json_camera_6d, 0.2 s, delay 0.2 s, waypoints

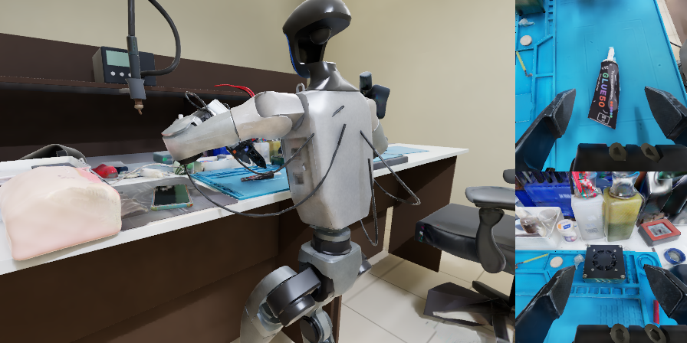R 116 -79 1003, -53 37 76, 79 -11 60, 82. L -7 -23 778, 59 64 49, 49 21 -85, 82. Camera 191, 0 -98 -21
{"right": {"position": [0.116, -0.079, 1.003], "rotation": [-0.307, -0.922, 0.237, 0.793, -0.110, 0.600], "gripper": 0.082}, "left": {"position": [-0.007, -0.023, 0.778], "rotation": [0.645, -0.741, 0.189, 0.485, 0.205, -0.850], "gripper": 0.082}}

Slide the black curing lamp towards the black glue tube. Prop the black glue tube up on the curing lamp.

{"right": {"position": [0.108, -0.082, 1.005], "rotation": [-0.297, -0.927, 0.231, 0.804, -0.112, 0.584], "gripper": 0.082}, "left": {"position": [0.004, -0.026, 0.785], "rotation": [0.667, -0.725, 0.171, 0.444, 0.203, -0.873], "gripper": 0.082}}
